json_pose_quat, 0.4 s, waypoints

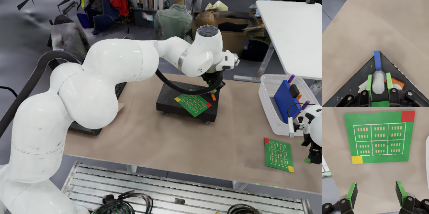R 362 -462 72, -1 -5 -100, 99 -12 0, 75. L 610 -88 133, 23 -23 -95, -69 -72 0, 27. Camera -113 37 798, 64 11 -76, 17 -99 0
{"right": {"position": [0.362, -0.462, 0.072], "rotation": [0.014, 0.748, 0.663, -0.020], "gripper": 0.075}, "left": {"position": [0.610, -0.088, 0.133], "rotation": [0.063, 0.915, -0.368, 0.153], "gripper": 0.027}}

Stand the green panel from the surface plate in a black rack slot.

{"right": {"position": [0.362, -0.463, 0.062], "rotation": [0.017, 0.748, 0.663, -0.018]}, "left": {"position": [0.612, -0.086, 0.138], "rotation": [0.063, 0.914, -0.369, 0.156], "gripper": 0.050}}
